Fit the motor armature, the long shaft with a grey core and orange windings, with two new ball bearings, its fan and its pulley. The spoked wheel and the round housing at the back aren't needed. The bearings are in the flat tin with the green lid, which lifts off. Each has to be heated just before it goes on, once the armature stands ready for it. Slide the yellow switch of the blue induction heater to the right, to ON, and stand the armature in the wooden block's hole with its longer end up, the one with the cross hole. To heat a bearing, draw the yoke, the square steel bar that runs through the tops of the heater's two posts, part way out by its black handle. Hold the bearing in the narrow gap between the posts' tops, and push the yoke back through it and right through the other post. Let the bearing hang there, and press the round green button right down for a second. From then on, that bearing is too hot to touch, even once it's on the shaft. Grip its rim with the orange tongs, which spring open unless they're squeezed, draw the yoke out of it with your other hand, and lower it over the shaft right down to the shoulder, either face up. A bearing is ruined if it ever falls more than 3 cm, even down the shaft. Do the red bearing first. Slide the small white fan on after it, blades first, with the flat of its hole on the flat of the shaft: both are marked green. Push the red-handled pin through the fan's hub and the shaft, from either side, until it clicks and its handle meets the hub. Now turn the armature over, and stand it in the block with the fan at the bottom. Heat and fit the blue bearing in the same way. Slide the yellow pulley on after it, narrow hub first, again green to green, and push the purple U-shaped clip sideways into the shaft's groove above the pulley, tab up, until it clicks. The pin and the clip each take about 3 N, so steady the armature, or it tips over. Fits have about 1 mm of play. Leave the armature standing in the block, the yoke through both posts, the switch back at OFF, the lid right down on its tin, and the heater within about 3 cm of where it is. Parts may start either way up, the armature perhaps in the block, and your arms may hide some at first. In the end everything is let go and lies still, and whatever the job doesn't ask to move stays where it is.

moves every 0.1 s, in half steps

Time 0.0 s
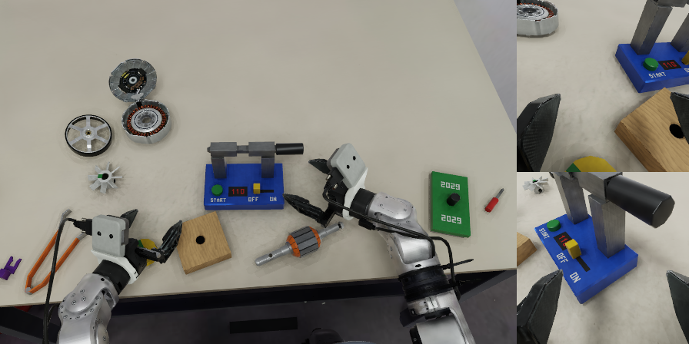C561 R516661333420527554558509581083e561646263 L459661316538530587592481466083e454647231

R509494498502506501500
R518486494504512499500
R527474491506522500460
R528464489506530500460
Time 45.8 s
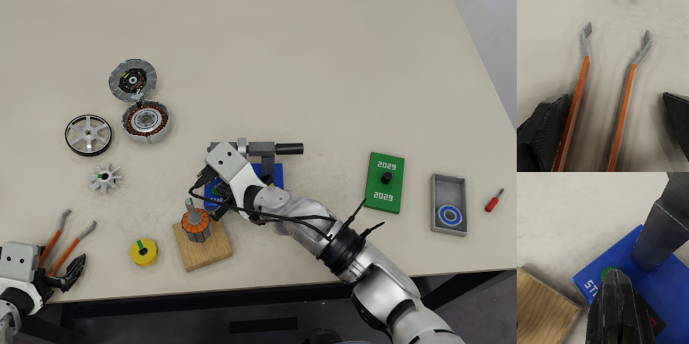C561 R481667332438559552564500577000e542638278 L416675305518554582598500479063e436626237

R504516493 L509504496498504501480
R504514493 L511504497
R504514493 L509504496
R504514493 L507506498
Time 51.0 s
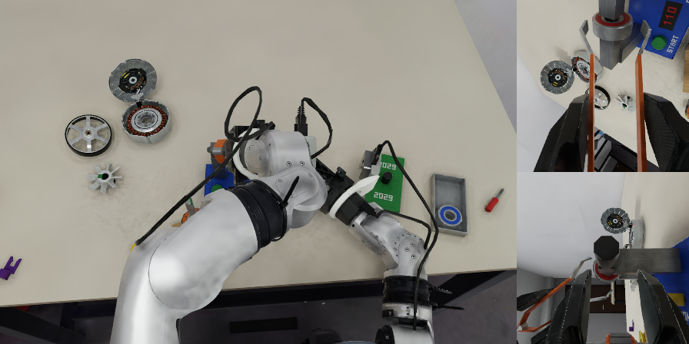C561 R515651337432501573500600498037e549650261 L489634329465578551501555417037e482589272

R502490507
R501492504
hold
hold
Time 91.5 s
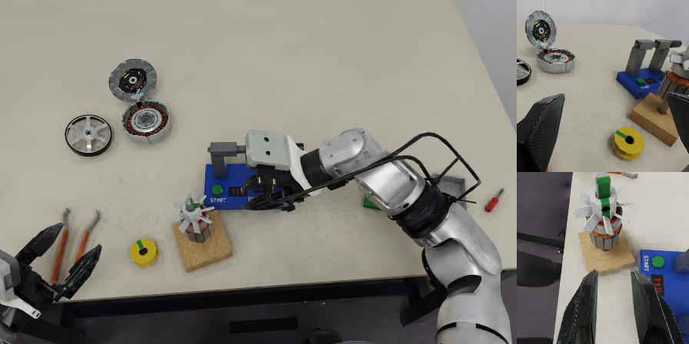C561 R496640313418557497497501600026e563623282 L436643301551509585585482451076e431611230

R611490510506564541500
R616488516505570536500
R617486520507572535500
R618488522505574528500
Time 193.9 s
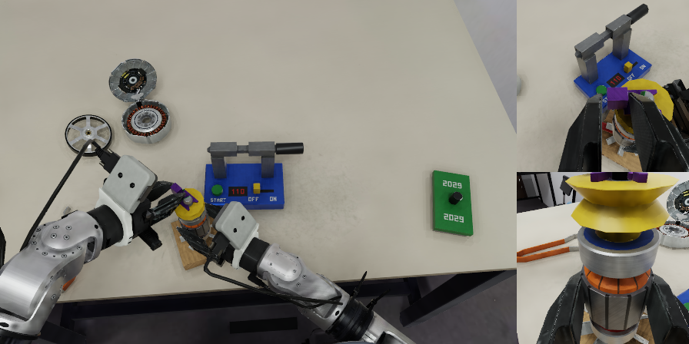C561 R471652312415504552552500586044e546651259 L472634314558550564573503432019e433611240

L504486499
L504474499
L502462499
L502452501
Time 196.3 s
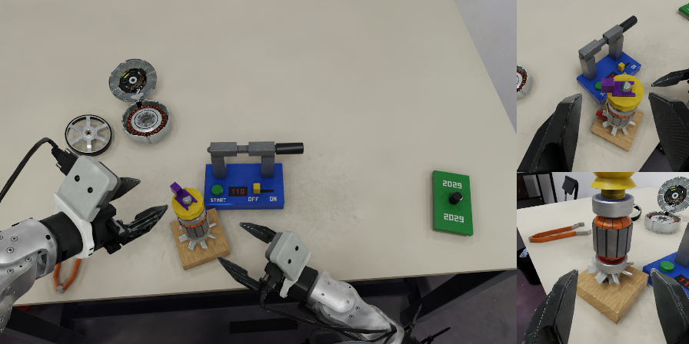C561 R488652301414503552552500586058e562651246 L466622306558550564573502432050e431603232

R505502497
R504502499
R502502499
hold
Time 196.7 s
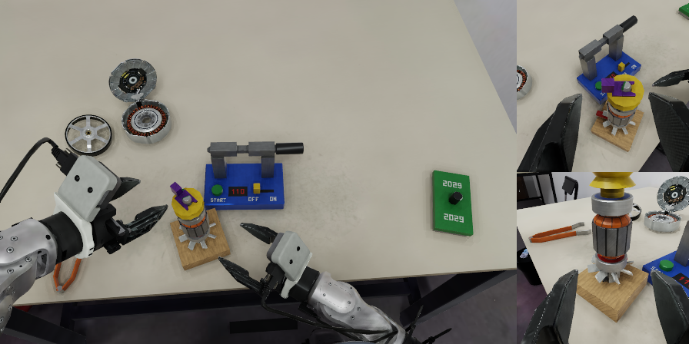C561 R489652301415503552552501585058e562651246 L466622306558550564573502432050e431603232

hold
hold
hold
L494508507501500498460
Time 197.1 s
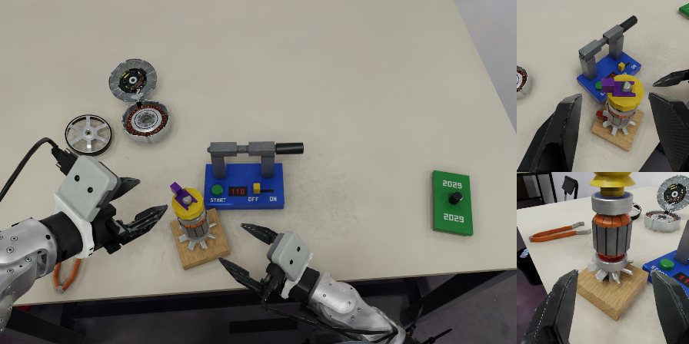C561 R489652301415503552552501585058e562651246 L466622306558550564573502432044e431604233

L488518513499500498460
L474540530495502495463
L460560541489502493482
L458584551488502491500
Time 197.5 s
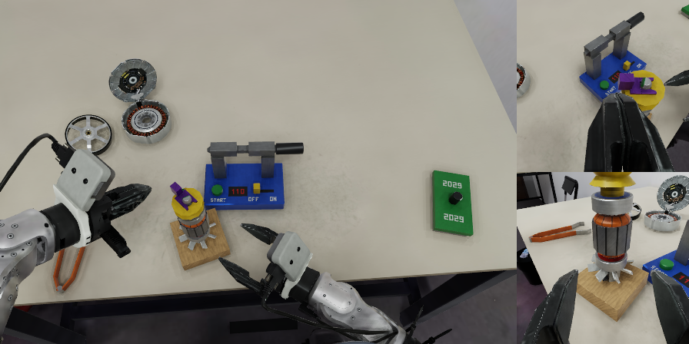C561 R489652301415503552552501585058e562651246 L463629312562549562572497430000e432608237

L460598552486500492500
L480620546484502490500
L494636540482502491500
L509622529486502492500
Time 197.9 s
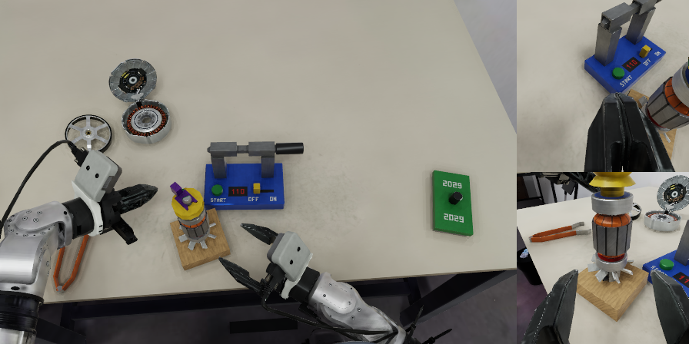C561 R489652301415503552552501585058e562651246 L461648321566549557570485431000e437617248

L510606519487500495500
L512578509492502498500
L515562506494502498500
L520550501494502500500
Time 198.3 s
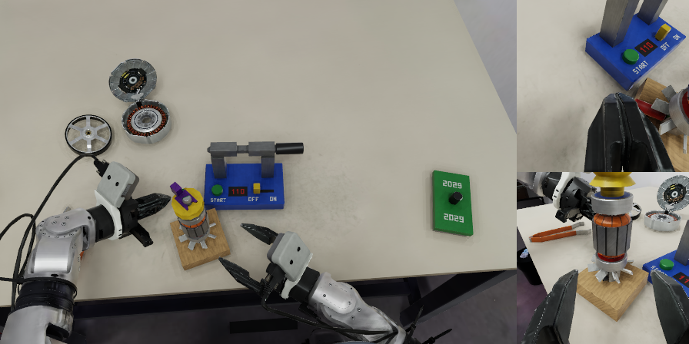C561 R489652301415503552552501585058e562651246 L463661323567549555570480432000e443623254

L527548501494504498500
L527542499
L525538498
L516522496
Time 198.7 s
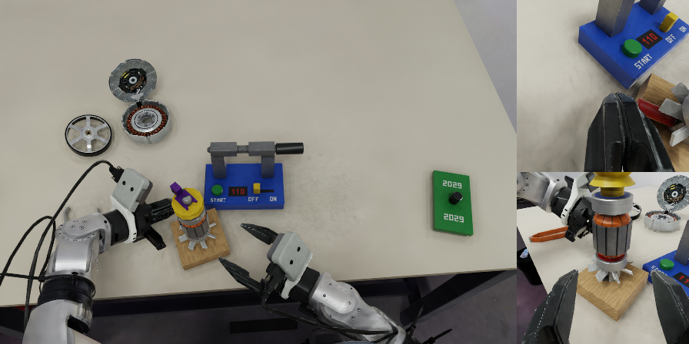C561 R489652301415503552552501585058e562651246 L467667324568549554570478432000e447626256

L511514497
L507508496
L507508496
L507506496
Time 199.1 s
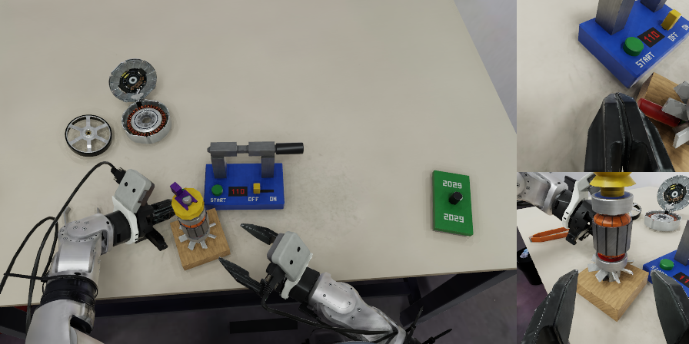C561 R489652301415503552552501585058e562651246 L467667324568549554570478432000e447627256

L509506496
L507504496
L505500497
hold
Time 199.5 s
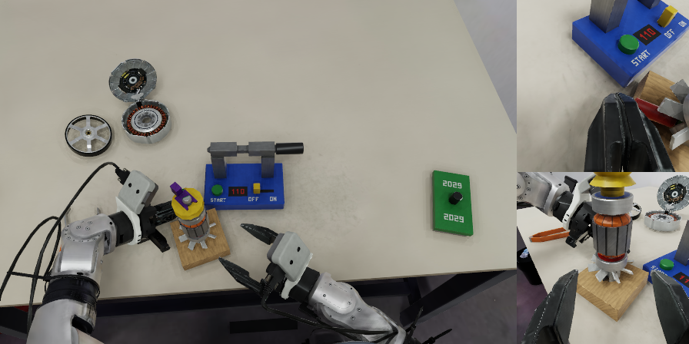C561 R489652301415503552552501585058e562651246 L468668323569550553569479431000e447627256

hold
hold
L501500498
L503500495
L504500491
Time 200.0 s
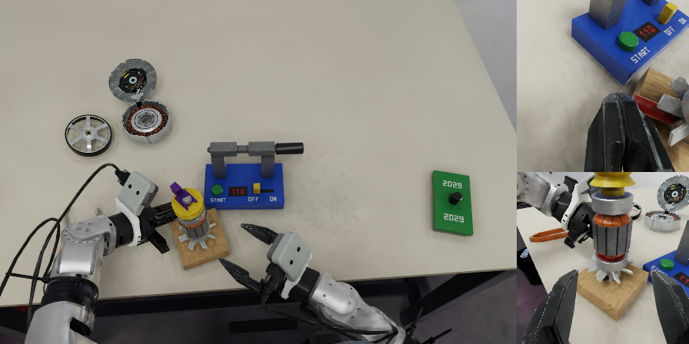C561 R489652301415503552552501585058e562651246 L468668323568551553569479431000e446627255

L506498491
L506498491
L508496494
L506496493
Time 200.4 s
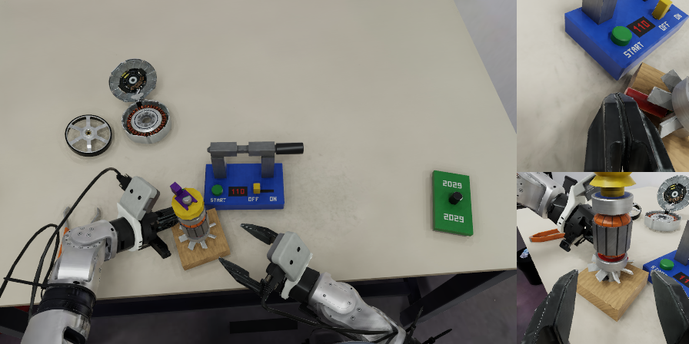C561 R489652301415503552552501585058e562651246 L469669321568551553569479431000e445627253

L506496493
L505496495
L506494500
L506494502
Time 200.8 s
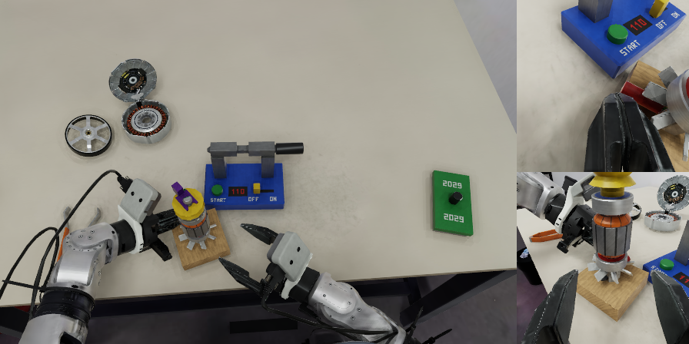C561 R489652301415503552552501585058e562651246 L469669320568551553569479431000e444627252

L502496501
L501494502
L499496502
hold
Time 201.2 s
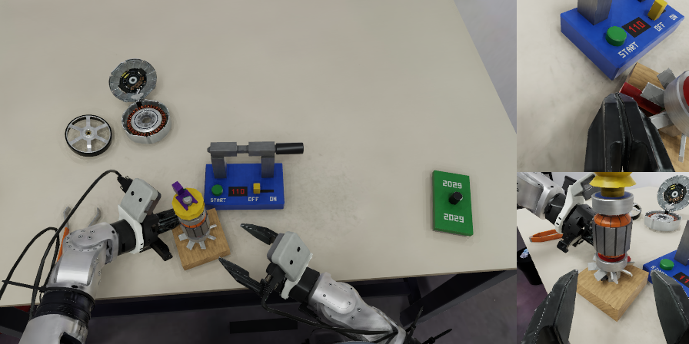C561 R489652301415503552552501585058e562651246 L470668320568550553569479431000e444627252

hold
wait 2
L495498505
L489496510
L473488508
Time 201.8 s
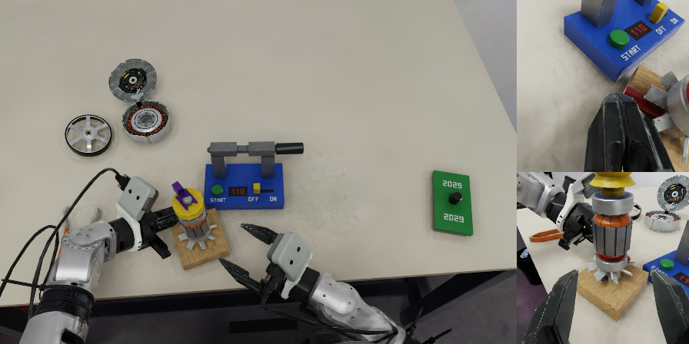C561 R489652301415503552552501585058e562651246 L469667321569549553569478431000e444627252

L461480500
L441466487499500504540
L431454480499500502540
L435448471499500502540
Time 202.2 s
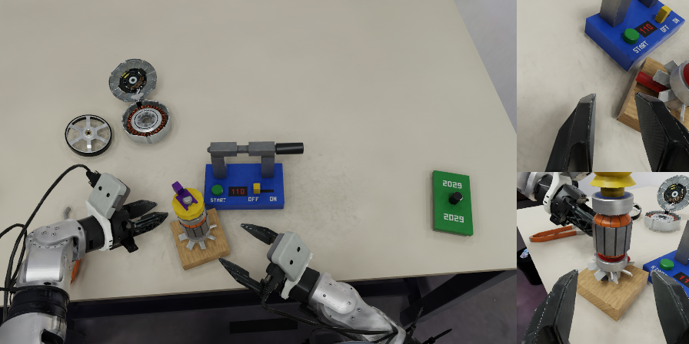C561 R489652301415503552552501585058e562651246 L458662319568551553570479432036e441623251

L448446468500500500521
L464458472500500500508
L479472478
L493488488
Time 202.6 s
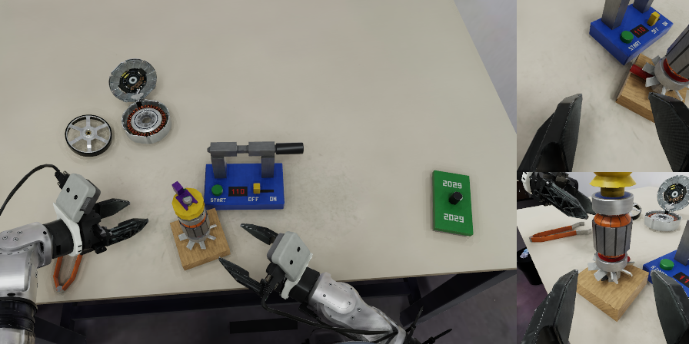C561 R489652301415503552552501585058e562651246 L452655315568551553570479431050e437619247

L495494495
hold
L497500497
L497500497
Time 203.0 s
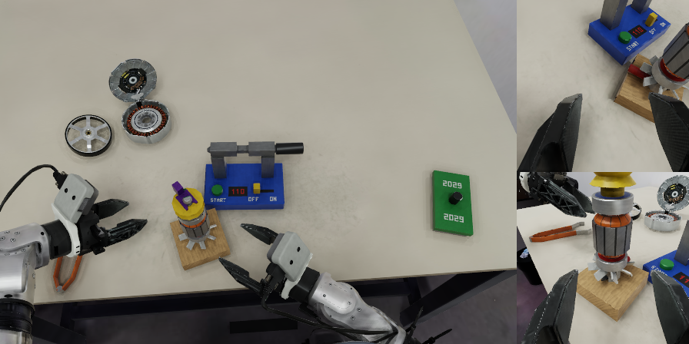C561 R489652301415503552552501585058e562651246 L452654314568550553569478431050e437619247

L496500499
hold
L496500499
hold
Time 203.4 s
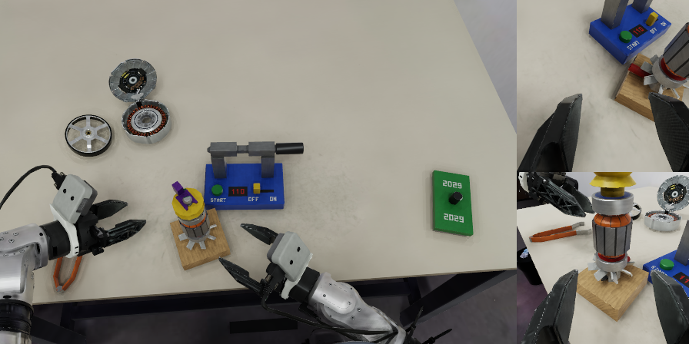C561 R489652301415503552552501585058e562651246 L452655314568550553570478432050e437619247

hold
hold
hold
hold
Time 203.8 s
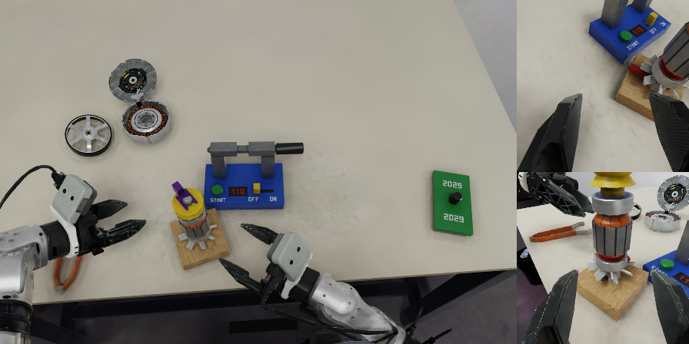C561 R489652301415503552552501585058e562651246 L452654314568550553570478431050e437619246

hold
hold
hold
hold
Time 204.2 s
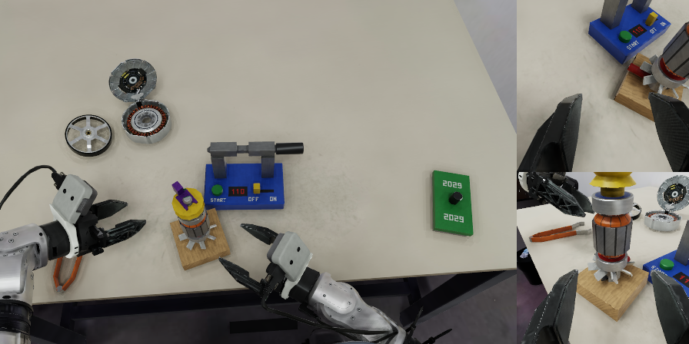C561 R489652301415503552552501585058e562651246 L452654314568551553570478431050e437619246

hold
hold
hold
hold
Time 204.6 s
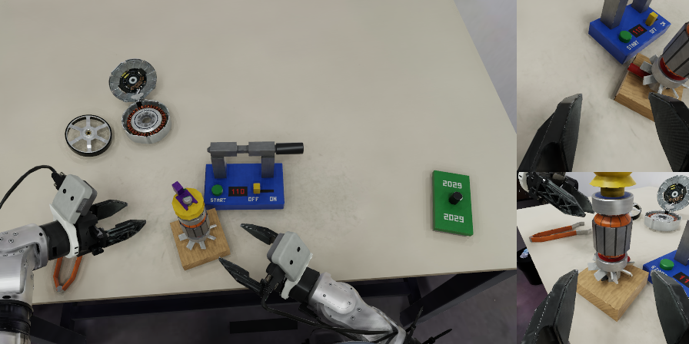C561 R489652301415503552552501585058e562651246 L452654314568551553570478431050e437619246

done
